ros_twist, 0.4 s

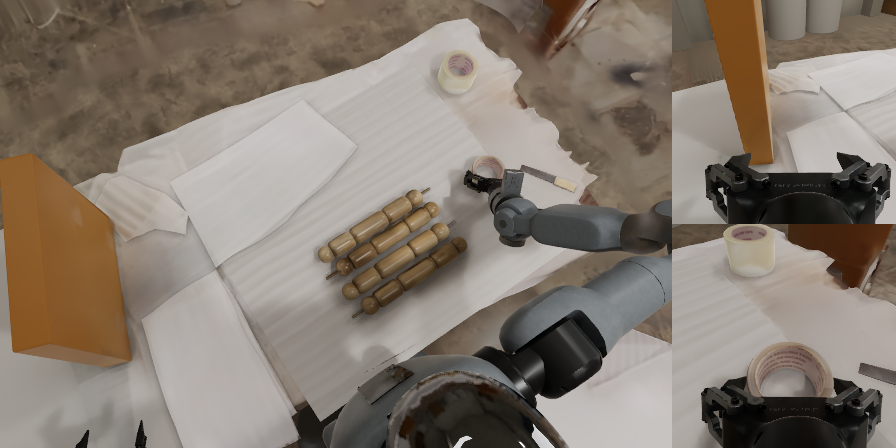R 365 -596 27, 56 -43 -70, -61 -79 0, 101. L 305 462 233, 76 -31 -57, -40 -92 -3, 102. Camera 121 62 1306, 26 -17 -95, -55 -83 0

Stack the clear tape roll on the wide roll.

right_twist: {linear: {x: 0.000, y: 0.001, z: -0.001}, angular: {x: 0.00, y: 0.02, z: 0.00}}
right_gripper: {position: 0.075}
left_twist: {linear: {x: 0.000, y: 0.000, z: 0.000}, angular: {x: 0.00, y: 0.00, z: 0.00}}
left_gripper: {position: 0.102}
